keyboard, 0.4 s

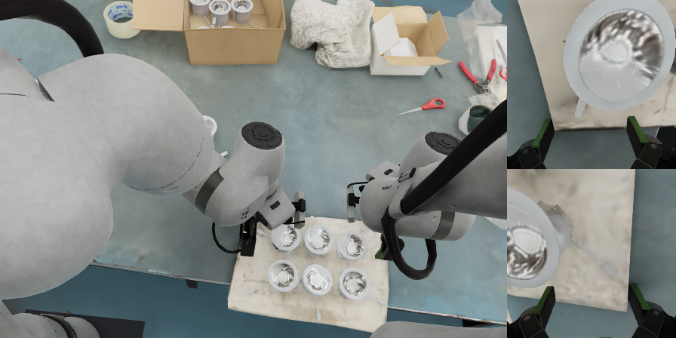R 356 880 272, -2 98 -20, 10 20 98, 85. L 47 878 276, -2 98 -18, -4 -18 -98, 86. Camera 888, 7 89 45, 100 -7 0

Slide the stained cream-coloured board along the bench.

R> d1 r1 s1 L> s1
